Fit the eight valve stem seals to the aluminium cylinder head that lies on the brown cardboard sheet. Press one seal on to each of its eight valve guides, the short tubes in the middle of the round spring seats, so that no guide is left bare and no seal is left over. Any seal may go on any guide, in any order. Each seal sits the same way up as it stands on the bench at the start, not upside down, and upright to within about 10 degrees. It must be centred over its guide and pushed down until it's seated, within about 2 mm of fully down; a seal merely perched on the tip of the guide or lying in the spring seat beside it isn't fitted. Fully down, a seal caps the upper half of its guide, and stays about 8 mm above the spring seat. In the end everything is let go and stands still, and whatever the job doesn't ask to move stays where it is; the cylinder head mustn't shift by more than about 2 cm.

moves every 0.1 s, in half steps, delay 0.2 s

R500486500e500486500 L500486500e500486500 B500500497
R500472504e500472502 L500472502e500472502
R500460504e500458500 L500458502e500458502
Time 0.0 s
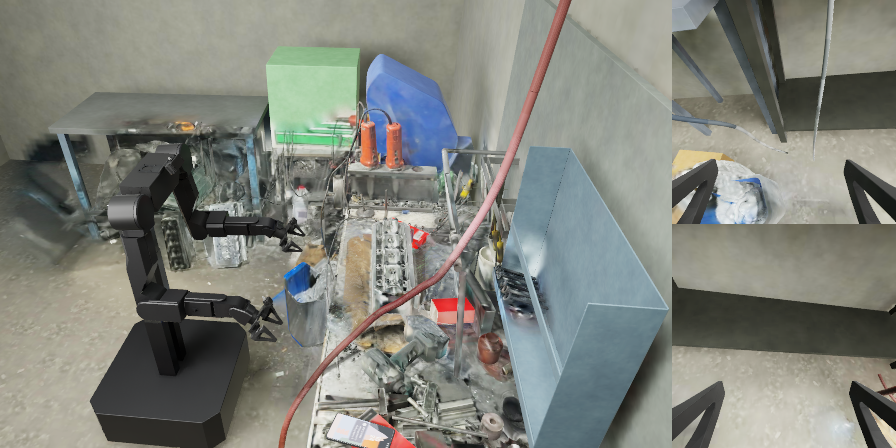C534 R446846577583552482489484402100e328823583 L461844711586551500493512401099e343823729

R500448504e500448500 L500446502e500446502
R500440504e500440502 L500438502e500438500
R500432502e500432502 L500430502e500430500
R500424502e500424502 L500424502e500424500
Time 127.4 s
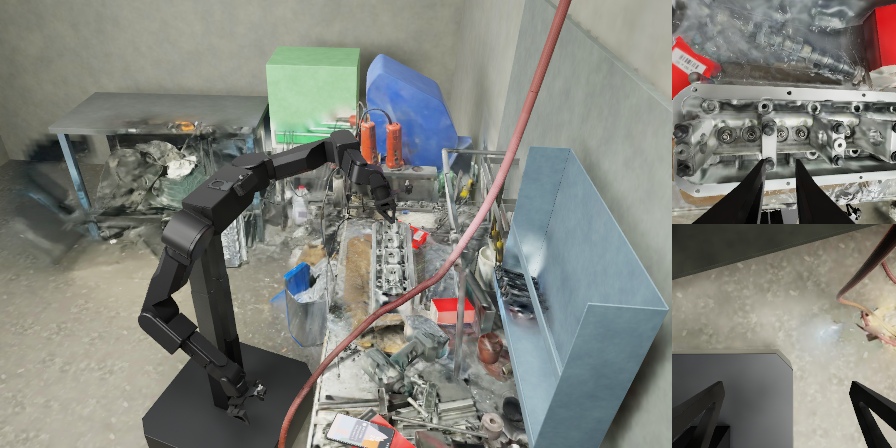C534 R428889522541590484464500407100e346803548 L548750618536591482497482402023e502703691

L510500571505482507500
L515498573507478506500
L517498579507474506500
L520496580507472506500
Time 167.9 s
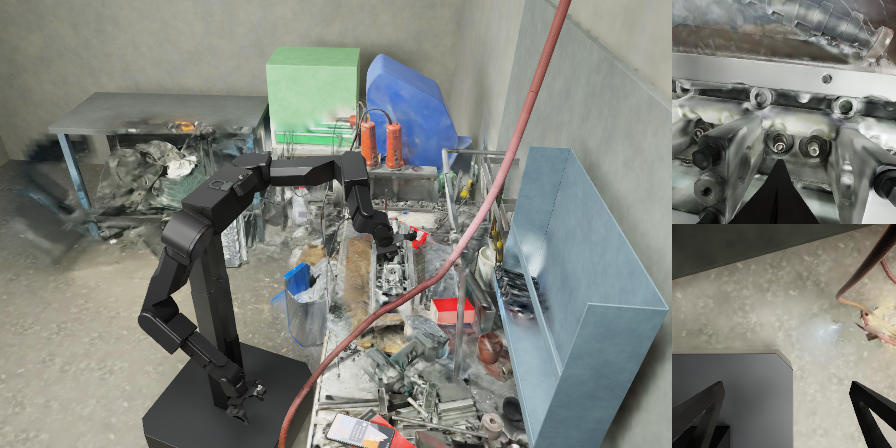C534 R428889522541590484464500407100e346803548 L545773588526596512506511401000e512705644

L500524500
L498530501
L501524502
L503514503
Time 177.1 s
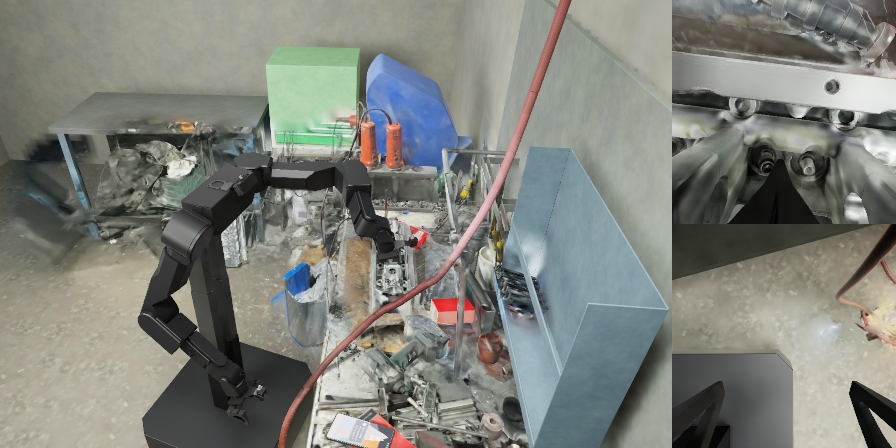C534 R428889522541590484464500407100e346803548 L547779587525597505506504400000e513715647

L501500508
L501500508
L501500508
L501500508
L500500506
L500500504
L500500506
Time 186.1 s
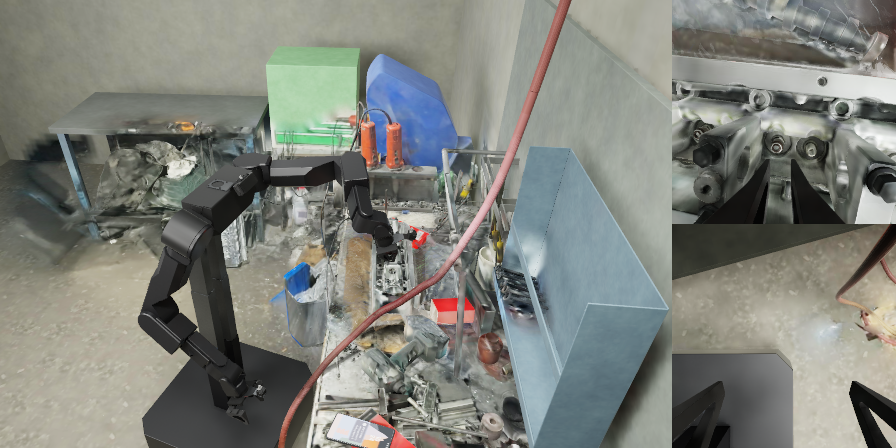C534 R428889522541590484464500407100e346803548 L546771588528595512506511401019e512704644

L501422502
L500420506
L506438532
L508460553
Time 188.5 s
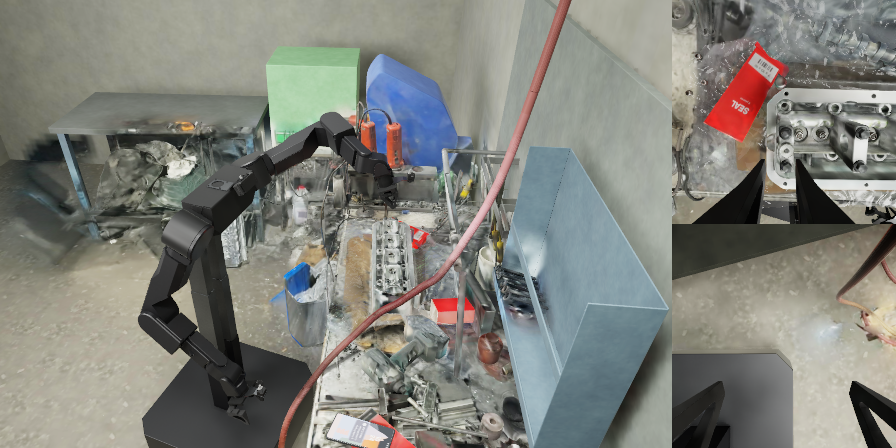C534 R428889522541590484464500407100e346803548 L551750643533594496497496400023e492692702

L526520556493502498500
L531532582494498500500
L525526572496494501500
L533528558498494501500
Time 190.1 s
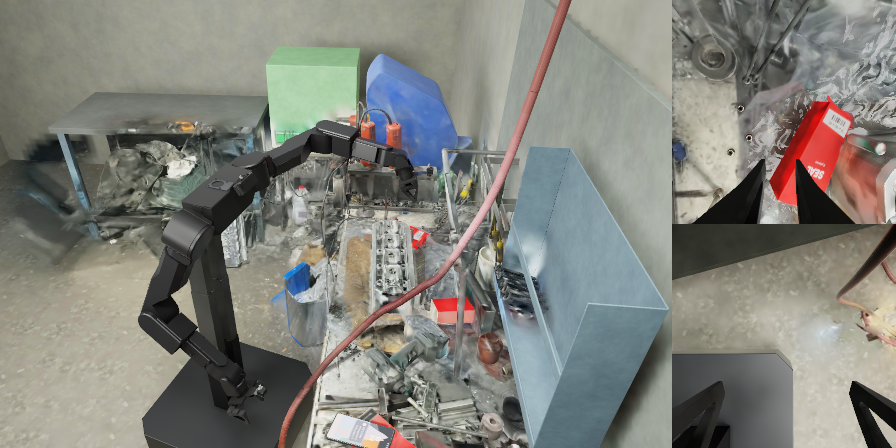C534 R428889522541590484464500407100e346803548 L577765674536591479487482402023e488705712

L543546539
L543560546501498502500
L529572542
L519578538500494500500
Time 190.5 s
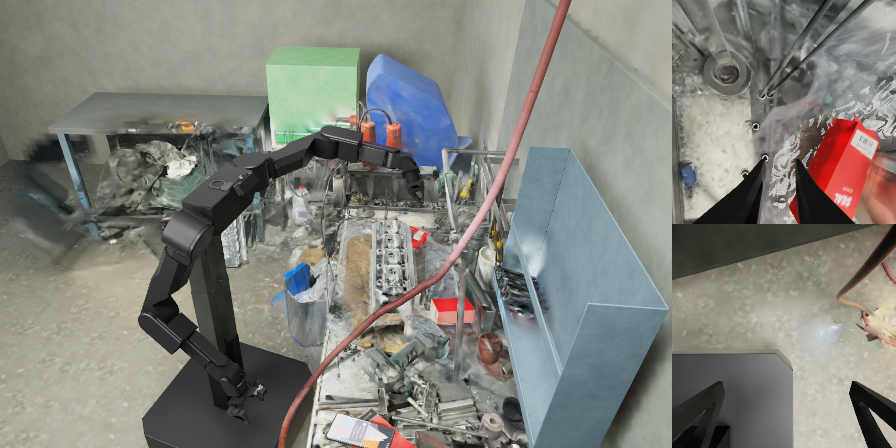C534 R428889522541590484464500407100e346803548 L584771681537590477486481403023e492710708

L508582527
L501576519
L501562513
L498554511
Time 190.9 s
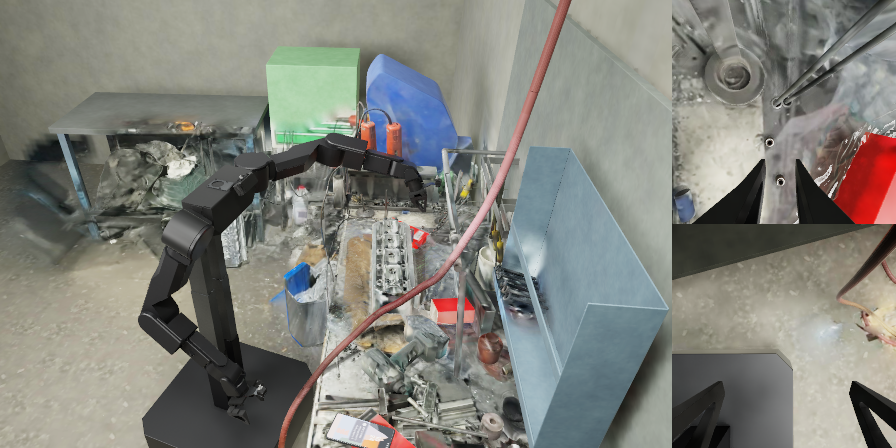C534 R428889522541590484464500407100e346803548 L588784685537590477487480403023e496715703

L496544512
L497536510e503526497
L497532508e501526497
L497534508
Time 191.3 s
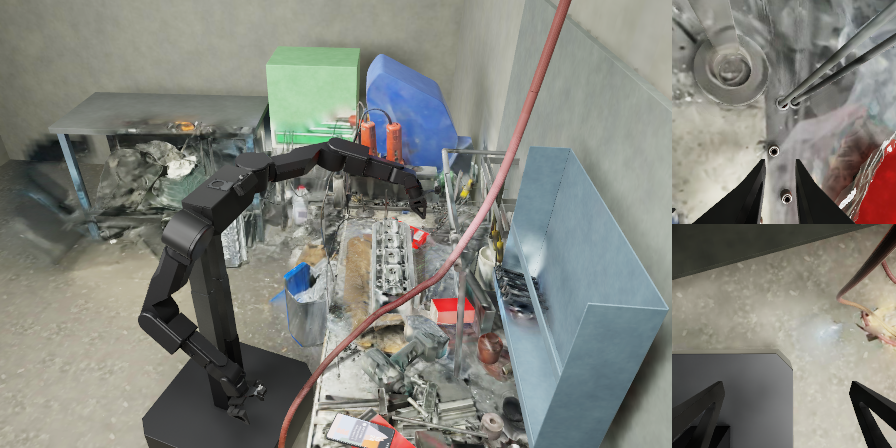C534 R428889522541590484464500407100e346803548 L589791685538590477488480403023e498719701

L495530508
L495522510
L495522510
L497526510
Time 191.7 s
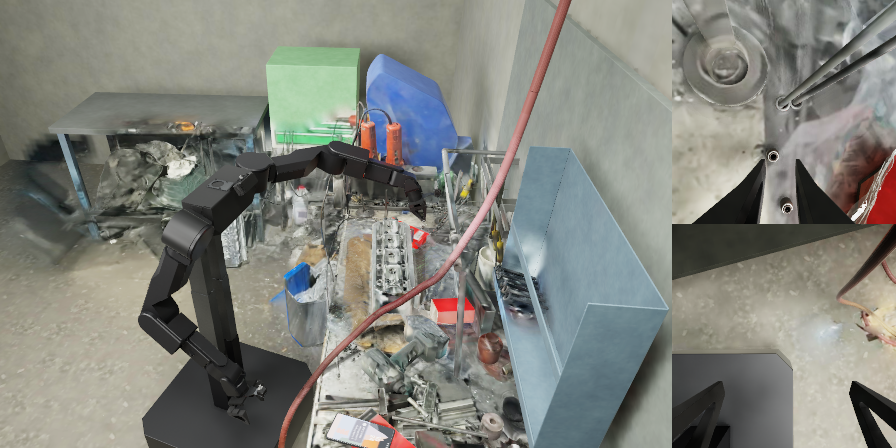C534 R428889522541590484464500407100e346803548 L589794685537590476488480403023e498722701

L495530508
L495524508
L495516510
L495514510
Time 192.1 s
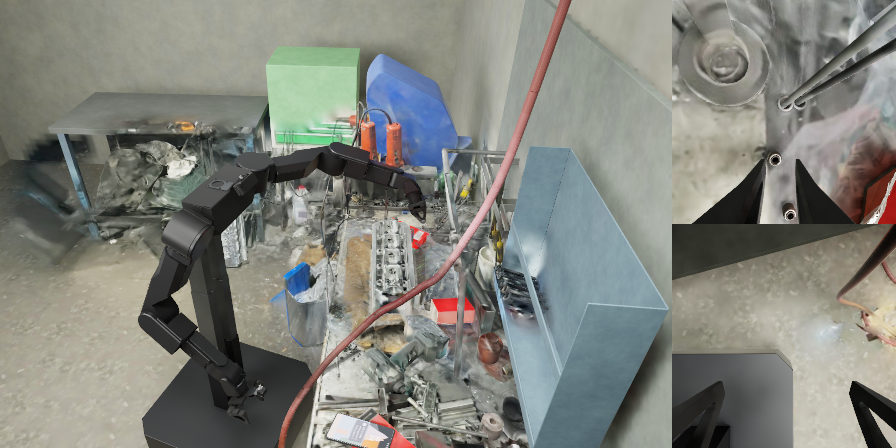C534 R428889522541590484464500407100e346803548 L589797685537590477488480403023e499723700

L495514508
L495514508
L495514508
L497510508
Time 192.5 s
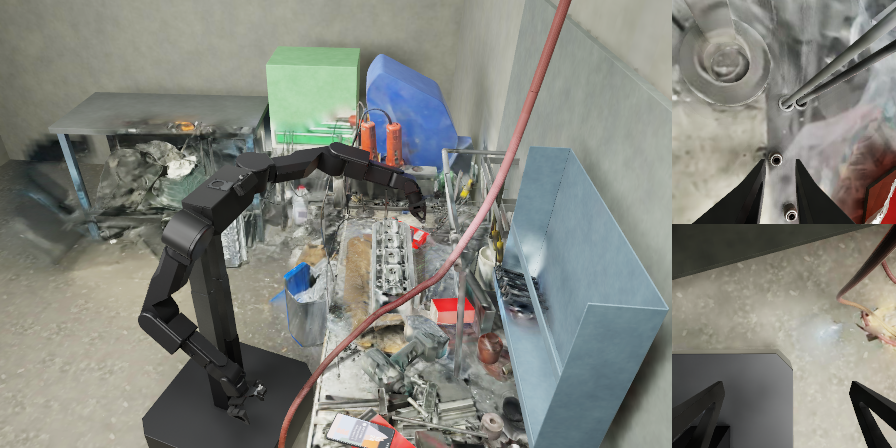C534 R428889522541590484464500407100e346803548 L589797685537590477488480403023e499723700

L499504503
hold
hold
hold
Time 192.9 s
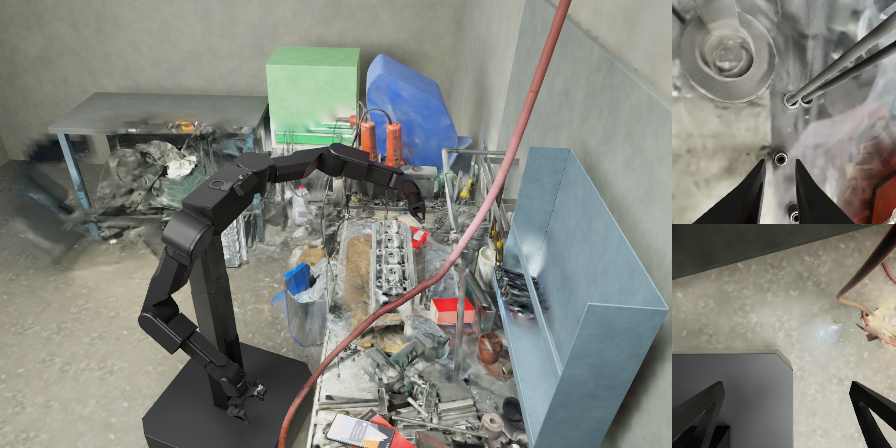C534 R428889522541590484464500407100e346803548 L588798686537590477488480403023e499724700

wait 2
L501504497
L502508495
L502512495
L502512499
L501512504
L500512506
L500506504
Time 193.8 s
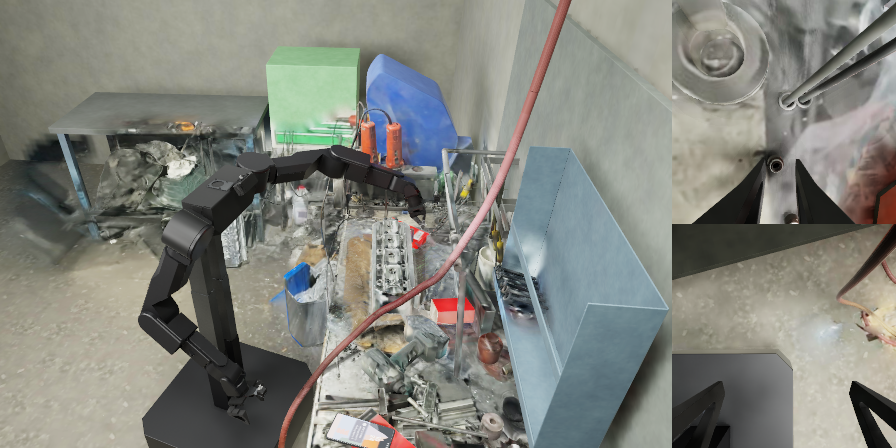C534 R428889522541590484464500407100e346803548 L588801685537590477488481403023e500725698

hold
hold
hold
hold
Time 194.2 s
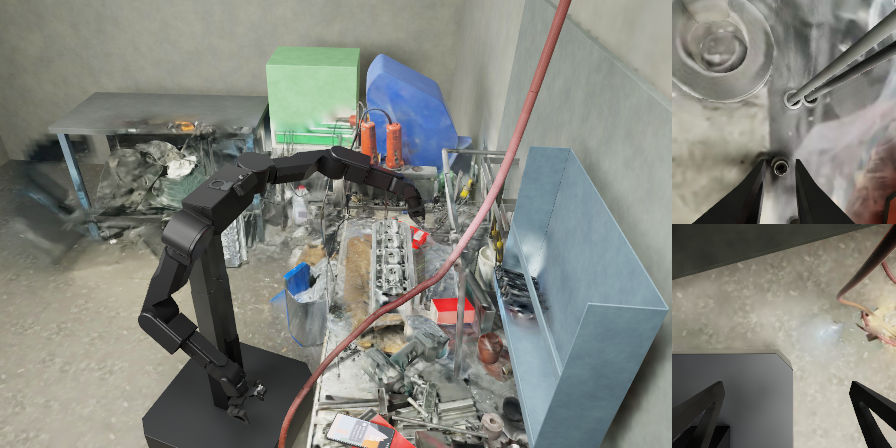C534 R428889522541590484464500407100e346803548 L588802685537590478488481403023e500726698

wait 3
L503496501498502501495
L503496501498500501495
L503498501500498500492
L499498498500500500492
L499498498500502500493
L499498498500502500495
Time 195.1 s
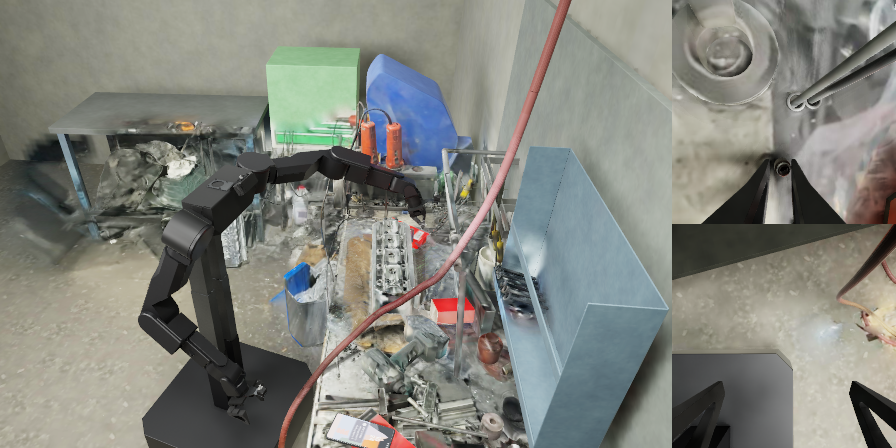C534 R428889522541590484464500407100e346803548 L589802686537590478488481403014e500726698

L499498498500500500495
L499498498500500500495
L499498498500500500495
L500500500500500500506
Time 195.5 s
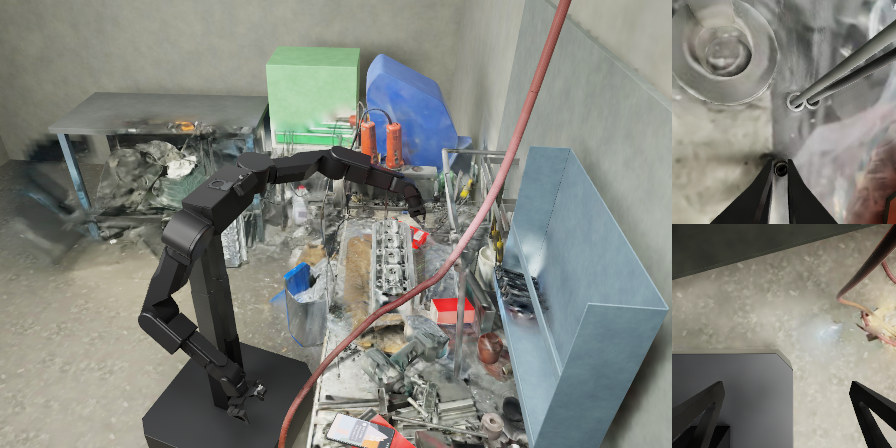C534 R428889522541590484464500407100e346803548 L589802686537590477488481403011e500726698

hold
L500488500
L500478500
L500460496
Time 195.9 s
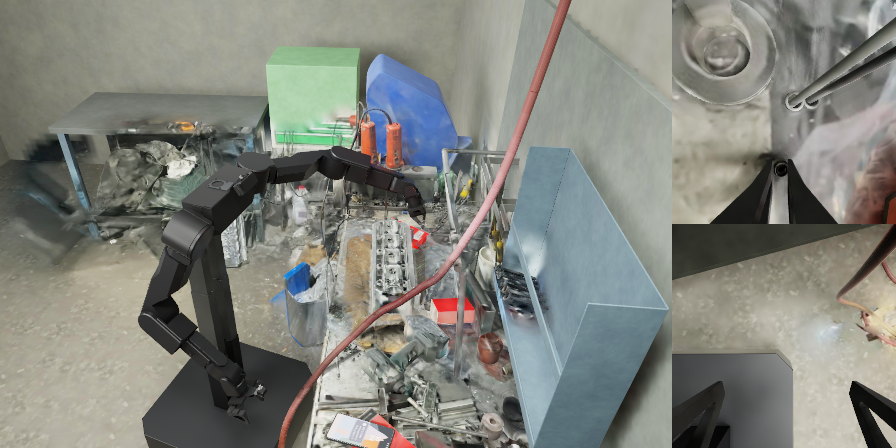C534 R428889522541590484464500407100e346803548 L589802685537590477488481403011e500726698

L505440507
L505414513
L502400512
L495390498
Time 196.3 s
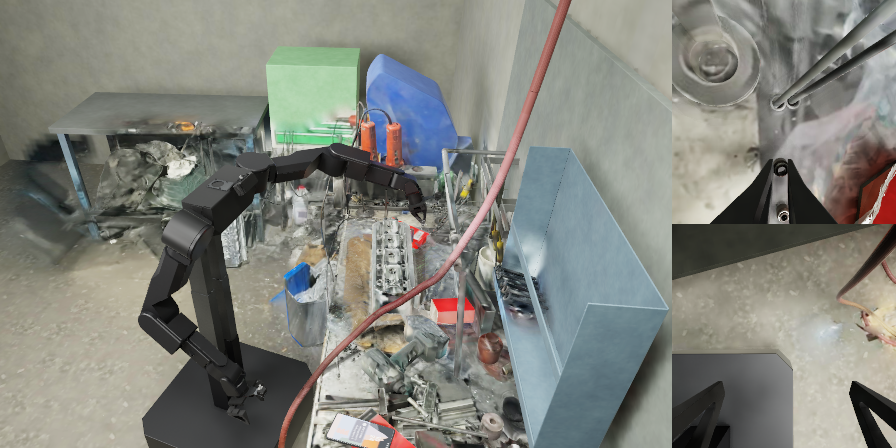C534 R428889522541590484464500407100e346803548 L588795683536590476488479403011e499722700

L486390490
L458406469e454470554
L437422453e447480559
L432440438495506498500
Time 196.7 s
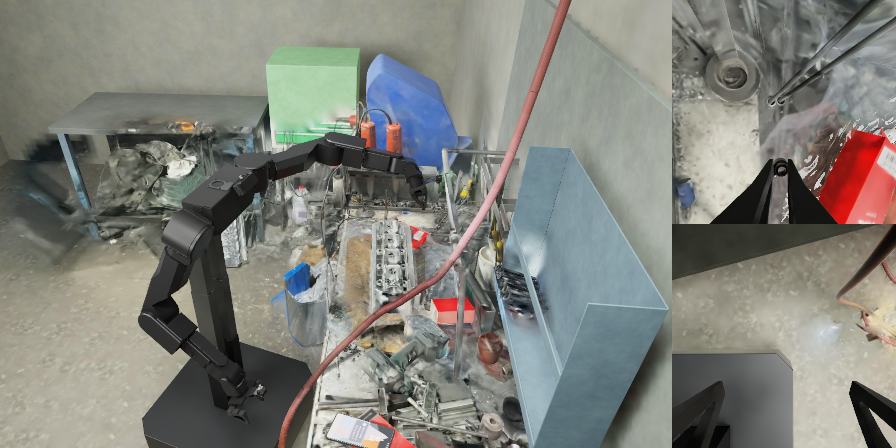C534 R428889522541590484464500407100e346803548 L586775683536590478490480402011e494714706

L439450440499506498500
L446452448
L464464467499506496500
L464466473
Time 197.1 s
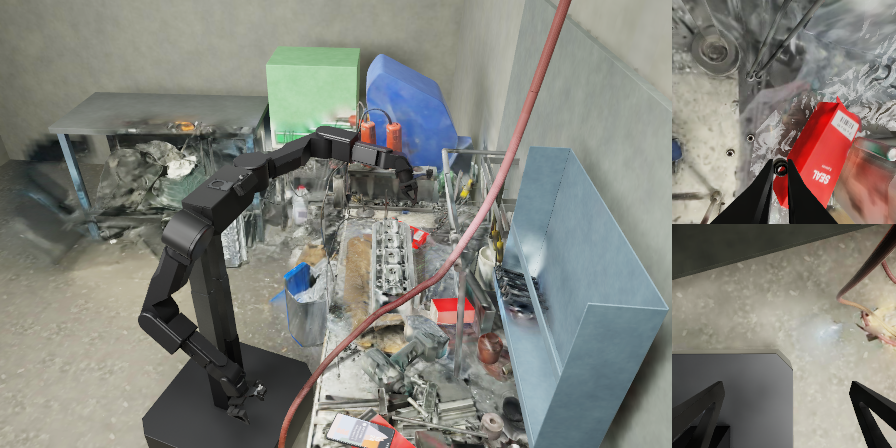C534 R428889522541590484464500407100e346803548 L574766674536591478491480402011e486711715

L456462474
L446452460499500496500
L464462469
L466468462
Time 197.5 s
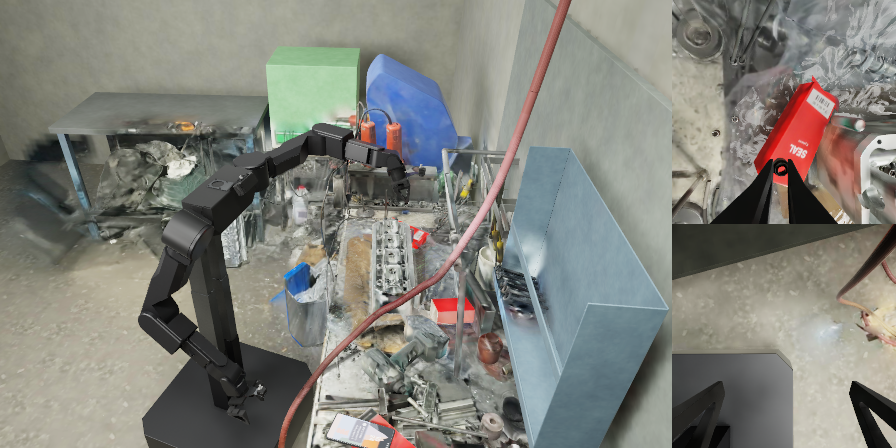C534 R428889522541590484464500407100e346803548 L566761668536591478490480402011e483709718

L460468464
L453458449
L469466465
L478476455
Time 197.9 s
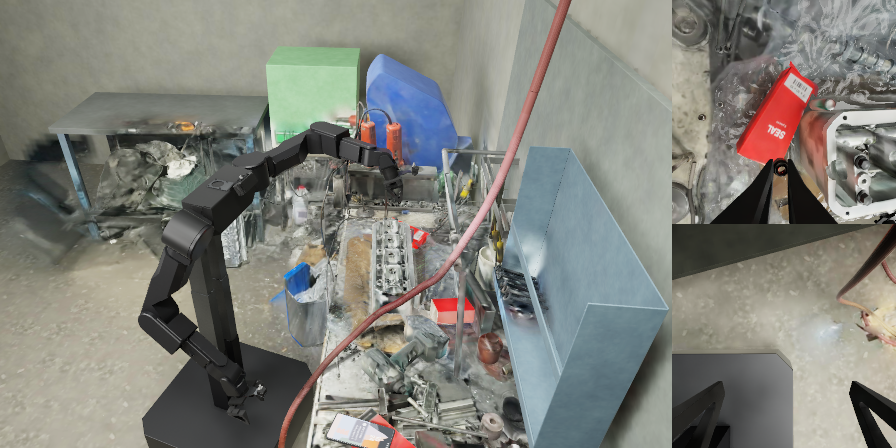C534 R428889522541590484464500407100e346803548 L558756661536591478491480402011e481708719

L482482443
L477476417499502498500e537504467
L486478435e531506473
L491494437499506498500
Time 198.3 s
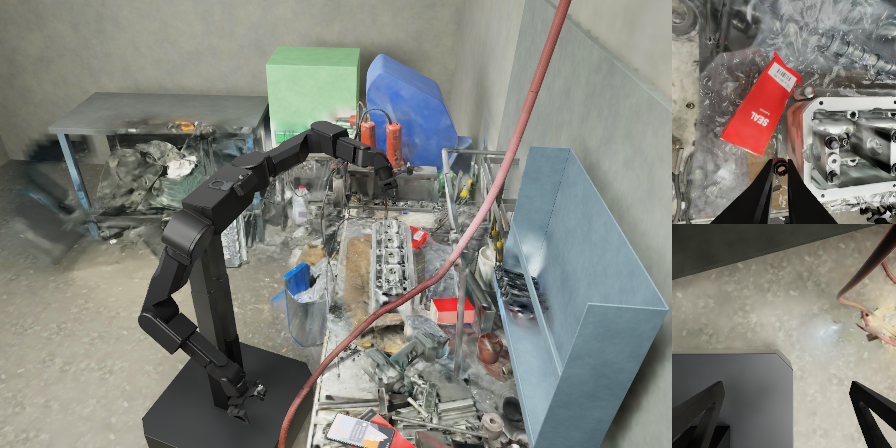C534 R428889522541590484464500407100e346803548 L553752654537591479493480402011e483707717

L491508442
L492506422
L490502435
L492504441
